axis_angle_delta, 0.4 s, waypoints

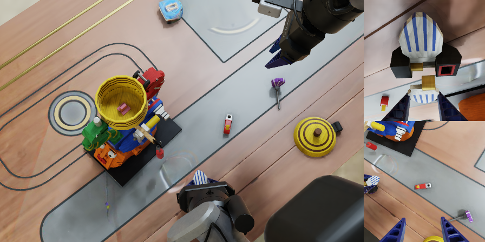R 396 -257 275, 25 43 -87, 53 -81 -24, 41. L 319 -18 50, 43 -25 -87, 52 86 1, 33. Camera 142 183 1201, 26 -21 -94, -63 -78 0

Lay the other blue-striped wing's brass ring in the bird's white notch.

right position: 0.0 0.0 0.0; rotation: -0.19 0.54 0.82 0.1; gripper: 4.0
left position: 0.0 0.2 -0.4; rotation: 0.98 0.19 0.12 0.2; gripper: 0.0
